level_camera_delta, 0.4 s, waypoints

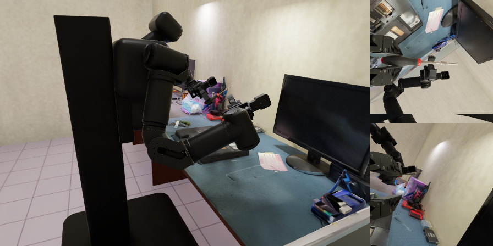R 219 261 1055, 8 2 100, 45 89 -6, 43. L 123 281 1205, 23 19 -95, -50 -82 -29, 23. Camera 500, 0 32 95, 100 0 0

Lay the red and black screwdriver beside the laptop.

R486485528511497508499 L509480468482485508477
